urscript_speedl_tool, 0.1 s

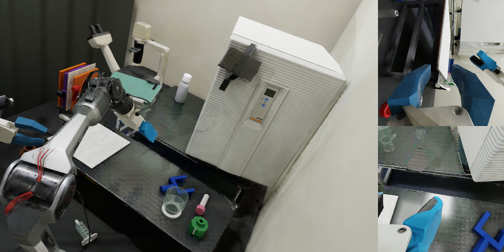R -13 499 731, 32 69 65, 91 -5 -40, 65. L -325 622 733, 96 18 20, 17 -98 3, 34. Camera 786, 15 51 85, 96 -29 0

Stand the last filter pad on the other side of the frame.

speedl(in_tool([0.002, -0.001, 0.006, 0.00, 0.00, 0.00]), a=5) # right
rq_move(118) # right
speedl(in_tool([0.000, 0.004, 0.001, 0.00, 0.00, 0.00]), a=5) # left
rq_move(184) # left
